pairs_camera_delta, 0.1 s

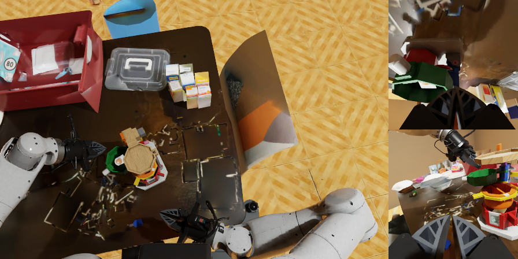R -93 278 1006, -91 -26 33, 41 -74 53, 4. L -316 68 1082, 59 2 81, -44 -83 34, 3. Camera 1194, -1 -38 -92

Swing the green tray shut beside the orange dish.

R: position x=+0 y=+0 z=+0 rotation rx=-0.1 ry=+0.0 rz=+0.0 grip=-1 | L: position x=+6 y=+1 z=+10 rotation rx=-0.3 ry=+0.0 rz=-0.1 grip=+1
